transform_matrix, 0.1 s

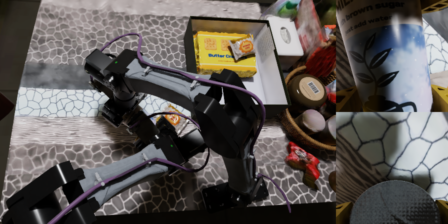R 316 -44 49, 3 2 -100, 63 -78 0, 77. L 243 -106 39, 71 6 -70, 43 -83 36, 62. Camera 37 -17 730, 33 -21 -92, -25 -96 13
right matrix: 0.776 0.630 0.028 0.316 0.630 -0.776 0.022 -0.044 0.035 0.000 -0.999 0.049; gripper: 0.077
left matrix: 0.556 0.427 0.713 0.243 0.555 -0.830 0.065 -0.106 0.619 0.360 -0.698 0.039; gripper: 0.062

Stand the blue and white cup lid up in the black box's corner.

right matrix: 0.813 0.577 0.078 0.309 0.574 -0.817 0.052 -0.062 0.093 0.003 -0.996 0.101; gripper: 0.072
left matrix: 0.505 0.288 0.814 0.244 0.407 -0.911 0.070 -0.109 0.761 0.296 -0.577 0.062; gripper: 0.057
